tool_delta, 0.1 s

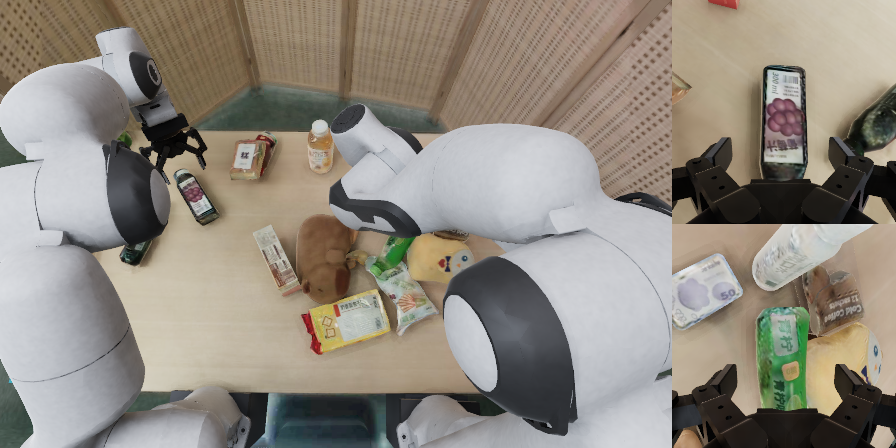R 169 801 345, 45 88 -14, 73 -45 -52, 85. L -375 814 452, 18 84 -50, -81 -16 -57, 85. Camera 900, 1 93 36, 100 -1 0

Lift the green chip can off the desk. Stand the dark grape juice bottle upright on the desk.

R505499504499501498500 L499500502500502502500
